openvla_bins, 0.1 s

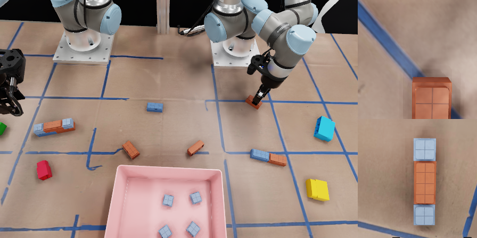R -478 -42 605, -6 49 87, 26 85 -46, 50. L 333 -84 851, -6 49 87, 63 -66 42, 50. Camera 714, 6 -49 -87

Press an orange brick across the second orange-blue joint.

128 128 128 128 128 128 145 128 128 129 128 128 128 145
